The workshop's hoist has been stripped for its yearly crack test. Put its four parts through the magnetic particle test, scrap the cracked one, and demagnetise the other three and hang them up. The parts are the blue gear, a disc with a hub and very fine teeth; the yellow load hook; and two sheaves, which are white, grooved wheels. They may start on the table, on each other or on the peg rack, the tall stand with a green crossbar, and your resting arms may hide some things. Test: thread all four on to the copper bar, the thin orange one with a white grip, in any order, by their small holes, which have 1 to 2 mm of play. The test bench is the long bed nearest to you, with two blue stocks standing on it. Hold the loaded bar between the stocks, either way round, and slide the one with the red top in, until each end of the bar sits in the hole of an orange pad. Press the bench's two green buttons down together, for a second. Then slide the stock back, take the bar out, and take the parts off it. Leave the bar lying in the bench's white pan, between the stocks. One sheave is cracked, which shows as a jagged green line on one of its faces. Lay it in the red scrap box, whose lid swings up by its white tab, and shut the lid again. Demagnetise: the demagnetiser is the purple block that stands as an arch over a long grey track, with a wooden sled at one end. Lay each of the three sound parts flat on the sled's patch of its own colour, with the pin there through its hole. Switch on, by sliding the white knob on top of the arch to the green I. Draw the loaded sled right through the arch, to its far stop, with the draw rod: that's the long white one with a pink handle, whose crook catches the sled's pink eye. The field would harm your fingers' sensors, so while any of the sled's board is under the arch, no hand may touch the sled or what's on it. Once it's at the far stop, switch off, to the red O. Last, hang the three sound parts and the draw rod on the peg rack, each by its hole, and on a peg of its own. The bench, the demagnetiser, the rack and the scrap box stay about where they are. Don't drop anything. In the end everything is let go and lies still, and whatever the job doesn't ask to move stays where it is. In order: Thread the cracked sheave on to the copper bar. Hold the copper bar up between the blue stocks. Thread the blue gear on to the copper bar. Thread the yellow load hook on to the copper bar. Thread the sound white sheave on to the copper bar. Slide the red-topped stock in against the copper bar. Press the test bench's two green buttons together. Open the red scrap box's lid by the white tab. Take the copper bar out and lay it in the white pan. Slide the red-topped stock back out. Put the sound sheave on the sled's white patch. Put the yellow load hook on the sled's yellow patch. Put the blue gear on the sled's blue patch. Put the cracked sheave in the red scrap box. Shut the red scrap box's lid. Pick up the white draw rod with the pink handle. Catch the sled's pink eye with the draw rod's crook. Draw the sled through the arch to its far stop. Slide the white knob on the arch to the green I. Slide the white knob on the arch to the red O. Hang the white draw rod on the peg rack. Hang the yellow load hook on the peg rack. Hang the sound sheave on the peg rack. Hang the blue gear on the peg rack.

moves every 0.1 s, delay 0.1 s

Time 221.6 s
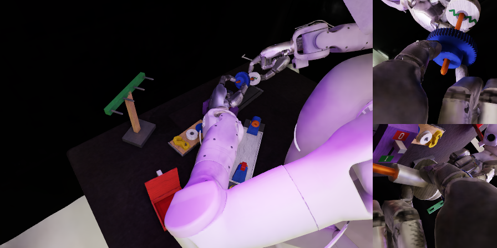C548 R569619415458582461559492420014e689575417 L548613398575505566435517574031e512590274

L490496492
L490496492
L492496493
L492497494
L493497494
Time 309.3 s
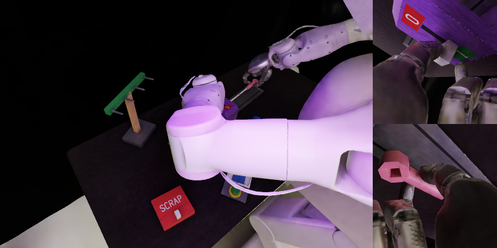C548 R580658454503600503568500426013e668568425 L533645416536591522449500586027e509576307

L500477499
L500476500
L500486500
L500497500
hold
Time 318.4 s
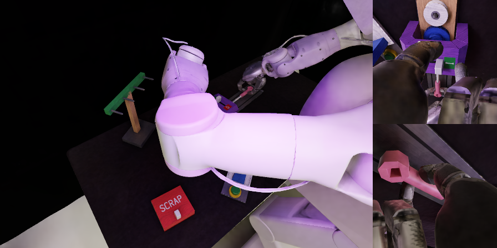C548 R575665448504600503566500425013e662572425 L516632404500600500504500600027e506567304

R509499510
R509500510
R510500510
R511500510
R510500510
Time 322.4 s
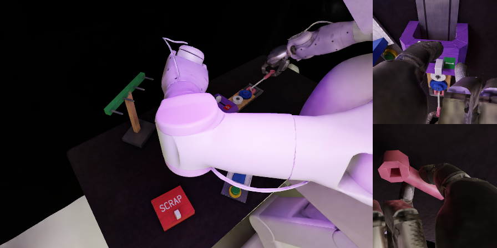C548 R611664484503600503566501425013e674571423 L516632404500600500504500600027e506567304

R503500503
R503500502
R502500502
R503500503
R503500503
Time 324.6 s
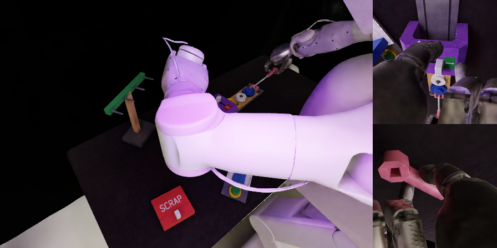C548 R616664488503600503566501425013e674571423 L516632404500600500504500600027e506567304

R503500502
R503500503
R502501502
R503501503
R504500504
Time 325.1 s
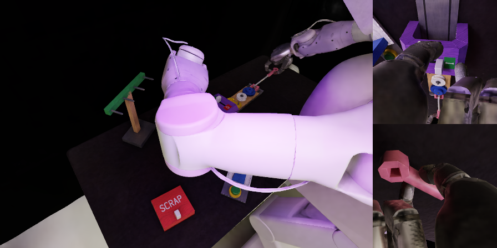C548 R616665489502600503566501425013e673572423 L516632404500600500504500600027e506567304

R500500500
R500500500
hold
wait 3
R498494497499499500490
R496488494
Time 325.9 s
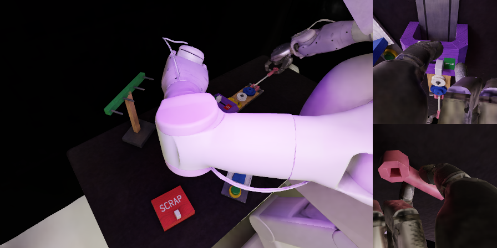C548 R616664489502600503566501425013e674571423 L516632404500600500504500600027e506567304

R496481496
R498476498
R499473500
R500471501
R500483500
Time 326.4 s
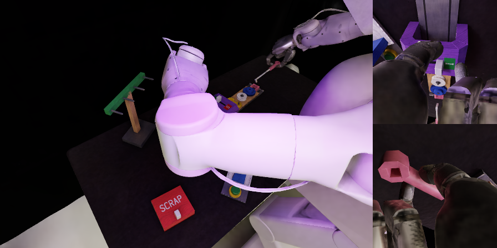C548 R615652487503600502566500425013e679566422 L516632404500600500504500600027e506567304

R500496500
hold
hold
L503501502501499500500e501503500
L510502509502496499500e502509502
L519504516503492497500e506518506
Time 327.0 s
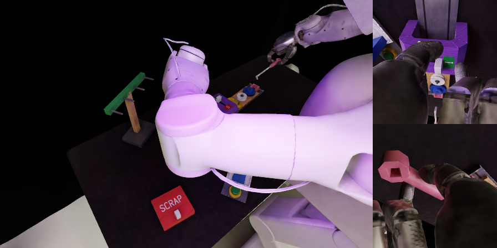C548 R615649487502600502566500425013e680565422 L517632406500600501501499600027e507570304

L526505520504488495500e509525507
L528506520503485494500e512531507
L527505518502484494500e515535506
L523505514501483494500e517536504
L517506508500482494500e518534502
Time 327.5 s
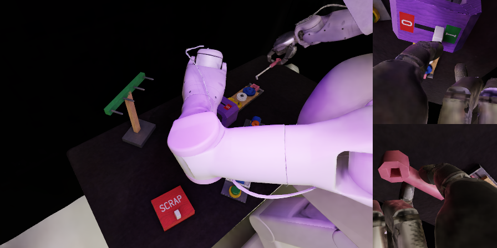C548 R615649487502600502566500425013e680565422 L529634416508599508475494597027e512583307

L512506503499482494500e518531499
L507506499498485495500e517527498
L503506497498489496500e514520498
L501504497499493498500e508512498
L501502498e503504499
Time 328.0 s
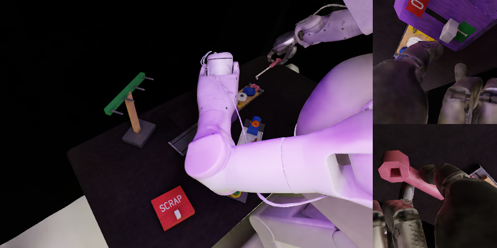C548 R615649487502600502566500425013e680565422 L533637417514599509449499586027e520597307

hold
hold
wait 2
L501503500
L502506499
L501507499
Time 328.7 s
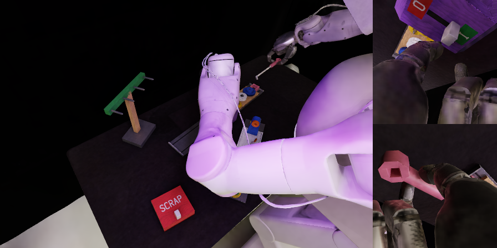C548 R615649487502600502566500425013e680565422 L534638416515599509448500586027e521598307

L501506499
L502506499
L501505499
L501505500
L500505500
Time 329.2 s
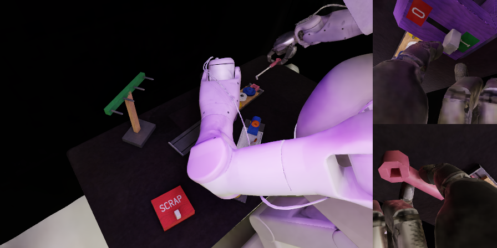C548 R615649487502600502566500425013e680565422 L535641416514599509448499586027e521599306

L500504500
L500504500
L500504500
L500503500
L501503500
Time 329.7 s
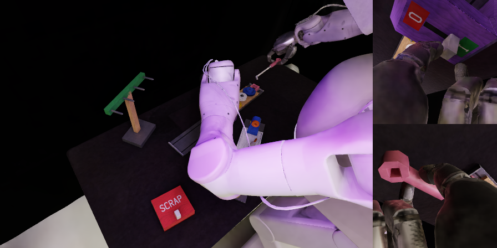C548 R615649487502600502566500425013e680565422 L534643416514599509448499586027e522599306

L501504500
L500504500
L500504500
L500504500
L500504500
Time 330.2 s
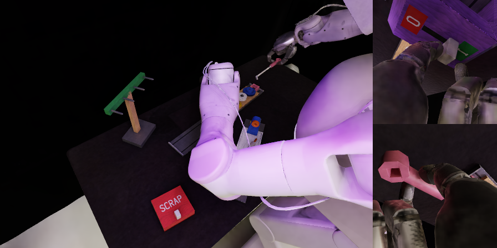C548 R615649487502600502566500425013e680565422 L534645416514599509448499586027e522600306

L501503500e504505500
Le504505500
hold
hold
hold
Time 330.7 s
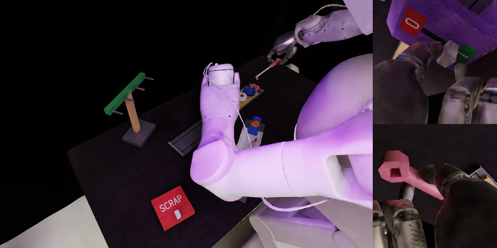C548 R615649487502600502566500425013e680565422 L535646416514599509448499586027e523601306

L501500499
L502500498
L502500497
L502500497
L502500498
L502500498
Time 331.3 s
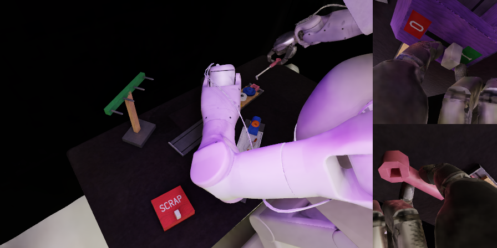C548 R615649487502600502566500425013e680565422 L536646415514599509449499586027e523602305

L502500497
L502500497
L503500497
L502500498
L502501498
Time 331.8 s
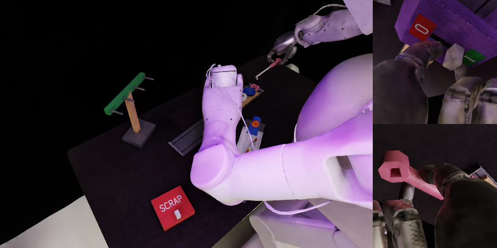C548 R615649487502600502566500425013e680565422 L537646414514599509448499586027e523602304

L503501497
L503500497e504506497
L503500497e505506497
L503500497
L503500497
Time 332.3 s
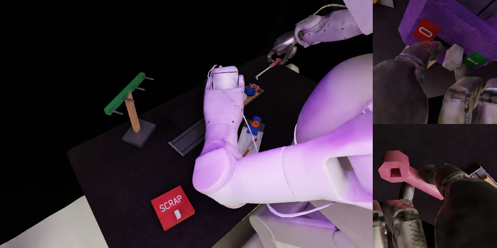C548 R615649487502600502566500425013e680565422 L538646413514599509448499586027e524604303

L503500498
L503501498
L504501497
L503500497
L503500497
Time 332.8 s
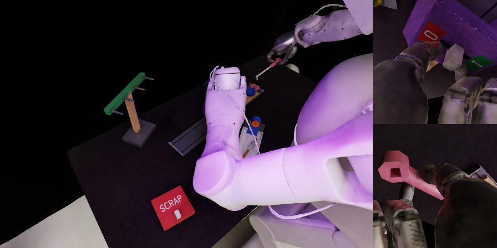C548 R615649487502600502566500425013e680565422 L539646411514599509448499586027e525605302

L503500497
L503500497
L503500497
L502500498
L502500498e505505499
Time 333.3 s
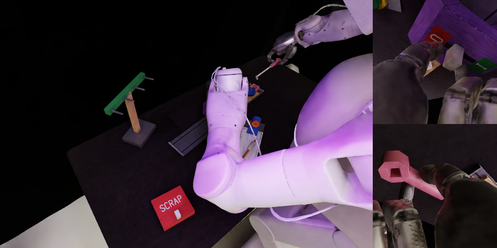C548 R615650487502600502566500425013e680565422 L540646410514599509448499586027e525605301

L503500497e505506498
L504501497
L504501497
L503500498
hold
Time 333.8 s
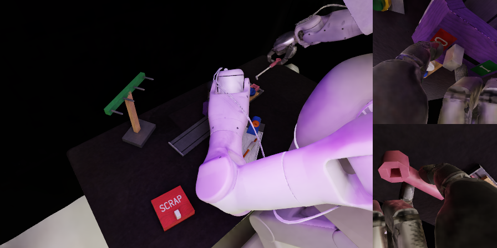C548 R615650487502600502566500425013e680565422 L541646409514599509448499586027e526607300

hold
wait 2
L499493501
L497485503
L498478503
L499475501
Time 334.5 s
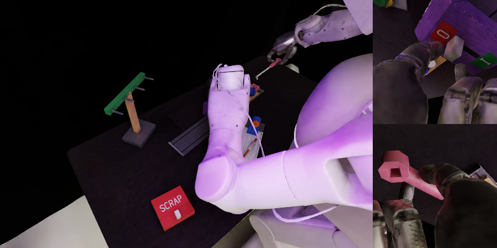C548 R615650487502600502566500425013e680565422 L541642409515599509449500586027e526606301

L499485501
L499496501
hold
hold
L500501500501500495500e499500496
L501503498505499483500e498502486
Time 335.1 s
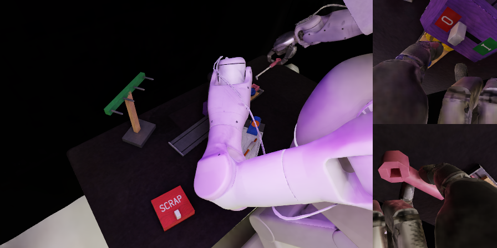C548 R615650487502600502566500425013e680565422 L541637410518598510449501586027e525605299

L497502497511496472500e497504474
L487494496516494467500e496503468
L475486495519492469500e497501467
L468483494518490477500e498500472
L476487495512493487500e498499482
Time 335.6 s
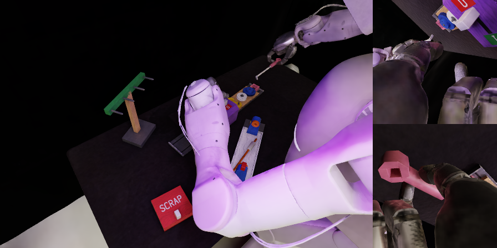C548 R615650487502600502566500425013e680565422 L533632408561568541441505580027e524606287

L490495497504497496500e499499494
L498500499
hold
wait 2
L502499502503500495500e503503500
L506495504511497483500e511511498
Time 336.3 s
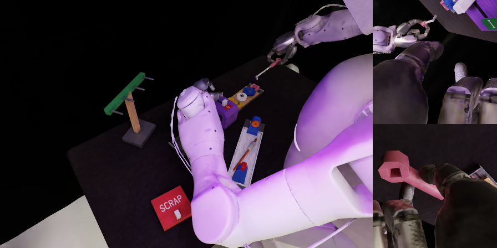C548 R615650487502600502566500425013e680565422 L531630407564561546439504579027e526608283

L503490504520492471500e521518494
L491492499525486467500e528522492
L477499491524480470500e531521490
L471506485519479477500e527517491
L479508487511486487500e518510494
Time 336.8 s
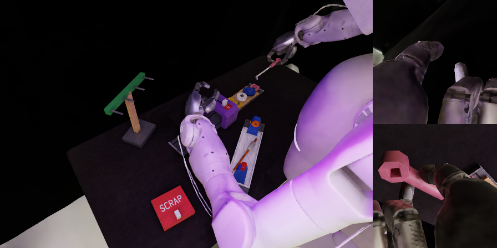C548 R615650487502600502566500425013e680565422 L525627406565503576424509564027e536616280

L492504495504495496500e507504498
hold
hold
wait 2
R496500498499499501490e498501500
R482500493497499503490e494504502
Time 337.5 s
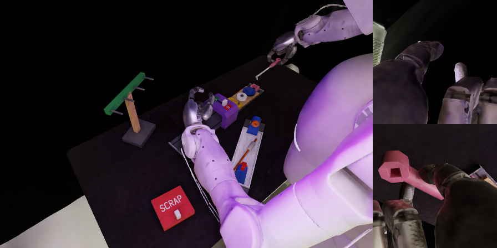C548 R614649487502600502567500426013e679566422 L521629403558493581420511558027e540618279

R464500485495498506490e488507503
R449500476492496509490e483511504
R437499466489496511490e479515504
R428498455487495512490e476519503
R422496446484495514490e473524501
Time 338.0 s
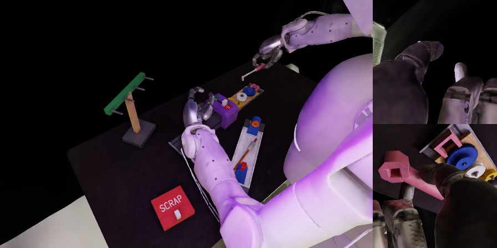C548 R585649471485598484572500430013e670573423 L521629403558493581420511558027e540618279

R420492437480495516490e471529498
R424487432477495517490e472532495
R430482430474496518490e473534491
R438477432473497518490e475536487
R447473438472498517490e478537483
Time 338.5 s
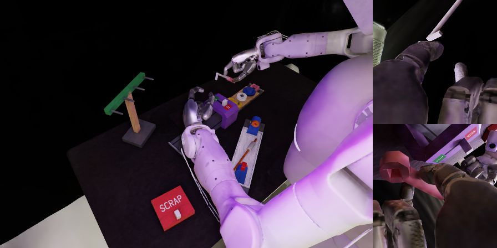C548 R545640435459571443578494437013e656589419 L521629403558493581420511558027e540618279

R457470447472499516490e481535480
R468469458473501516490e485533479
R477471469475502514490e488529478
R484475478478501512490e490525479
R489480486482502510490e492520482
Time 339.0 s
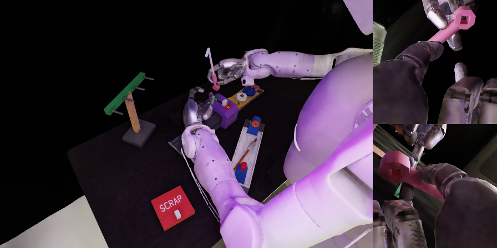C548 R529624414445522420580486441013e648605410 L521629403558493581420511558027e540618279

R494486492487502507490e495514486
R498493497492501504490e497508492
R499498499497500501490e499503497
hold
hold
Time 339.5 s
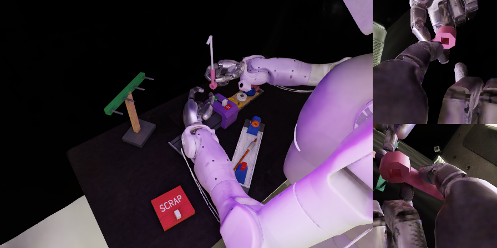C548 R527620412442508419580484442013e646610405 L521629403558493581420511558027e540618279

hold
hold
L503499502499500500514
L505498504499500500514
L506498505500500499506
L506498505
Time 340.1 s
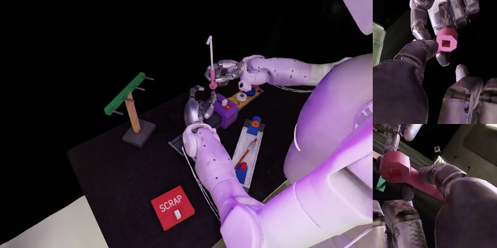C548 R527620412442508419580484442013e646610405 L523628405558494581419511558037e540618280

L504499504
L503499504499499500500
L503499504
L504500503
L504500503
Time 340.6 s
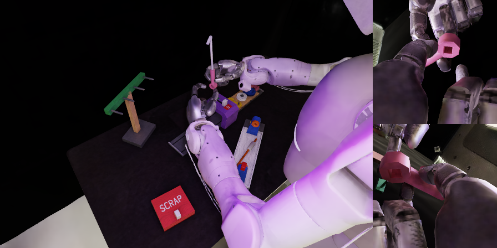C548 R527620412442508419580484442013e646610405 L525628407557494582419512557037e541619281

L503500503
L502500503
L502500502
L502500502
L502500502
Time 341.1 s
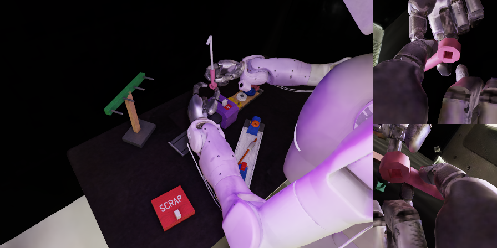C548 R527620412442508419580484442013e646610405 L526627408557494582419512557037e541619282

L502500503
L502500503
L502500503
L502501503
L502501502
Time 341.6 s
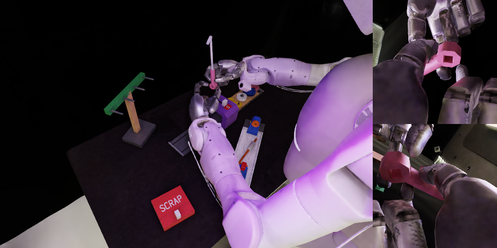C548 R527620412442508419580484442013e646610405 L527627410557494582419512557037e541619283

L502500502500500500492
L502500502500500500492
L501501501499500500467
L500501500499500500470
L500500500500500500479e504502501
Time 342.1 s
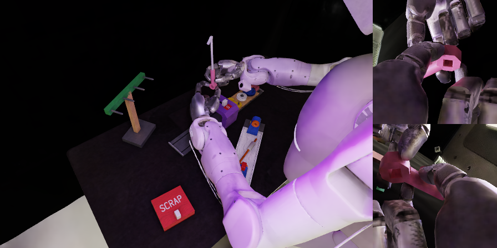C548 R527620412442508419580484442013e646610405 L527627410557494582419512557024e542619283

L500500500500500500479e504502501
L500501500500500500479
hold
hold
hold
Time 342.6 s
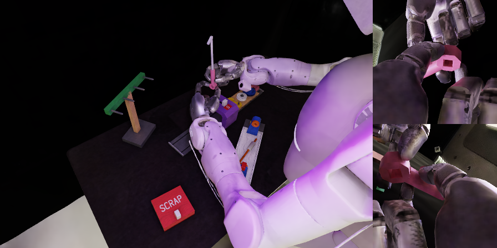C548 R527620412442508419580484442013e646610405 L527627410557494582419512557024e542620283

hold
R501499500500500501523
R500499500500500501523
R500500500500500500516
hold
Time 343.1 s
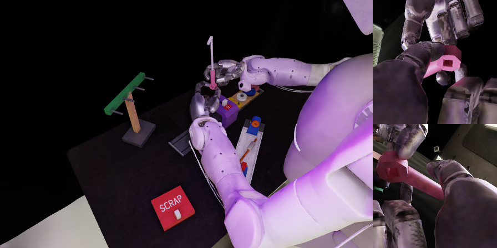C548 R527620412442508419580484442030e646610405 L527627410557494582419512557024e543620284

hold
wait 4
R503499504
R505499507
R505499507
R505499507
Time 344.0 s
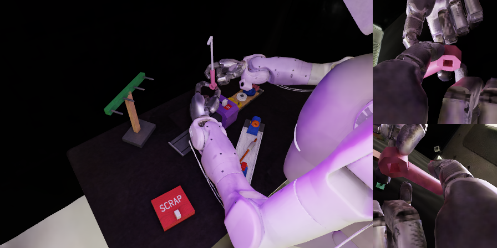C548 R529620414442508419580484442031e647610405 L527627410557494582419512557024e543620284

R504499506
R504499505
R503499504
R503499504
R503500504
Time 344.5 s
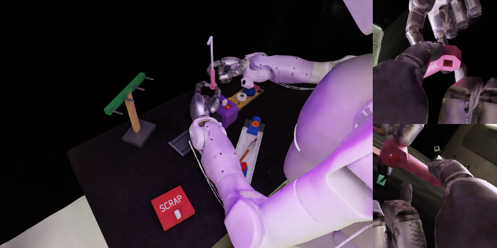C548 R531619416442508419580484442031e648609406 L527627410557494582419512557024e543620284

R502500504
R502499503
R502499503
R502499503e500503497
R502499503e500504496
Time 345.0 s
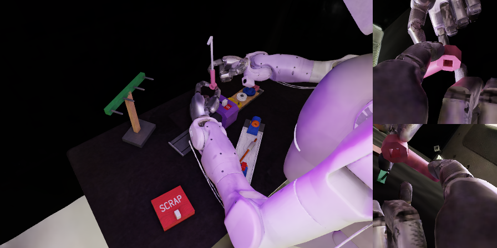C548 R532619418442508419580484442031e648609406 L527627410557494582419512557024e543620284

R502501502
R502501503
R502500503
R502499503
R503500503
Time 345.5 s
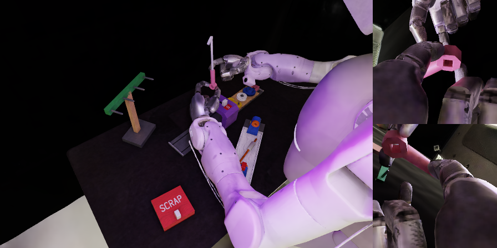C548 R533619420442508419580484442031e648610406 L527627410557494582419512557024e543620284

R503500503
R502500502
hold
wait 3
R504512500510499493500e506493507
R519539506533497479500e523477521
